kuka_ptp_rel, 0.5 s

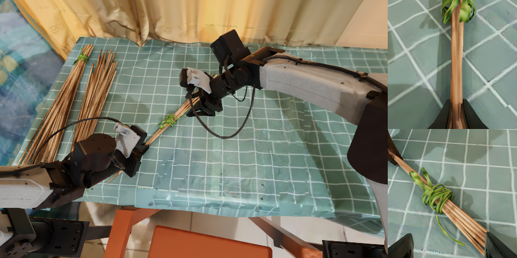R joints 40 140 115 -34 -41 -47, 370 51 73, -12 75 -65, 99 15 -1, 61. L joints -45 90 16 33 -9 -7, 251 185 13, 64 -43 -64, -56 -83 -1, 9. Camera 54 3 557, 44 6 -90, 7 -100 -3

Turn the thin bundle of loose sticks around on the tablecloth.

R: PTP_REL {A1 0.09, A2 0.07, A3 0.28, A4 0.10, A5 0.15, A6 0.01}
R: GRIP(59.6)
L: PTP_REL {A1 -0.13, A2 0.20, A3 -0.29, A4 0.84, A5 0.10, A6 -0.28}
L: GRIP(0.4)
